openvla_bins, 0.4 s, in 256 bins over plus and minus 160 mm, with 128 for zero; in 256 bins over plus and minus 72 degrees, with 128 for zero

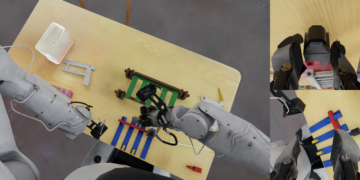R 13 99 719, -71 5 70, 63 -39 67, 46. L -253 121 889, -19 6 98, -66 73 -17, 36. Camera 920, 0 -24 -97

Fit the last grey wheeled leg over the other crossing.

128 128 128 128 128 128 99 128 122 104 128 128 128 0
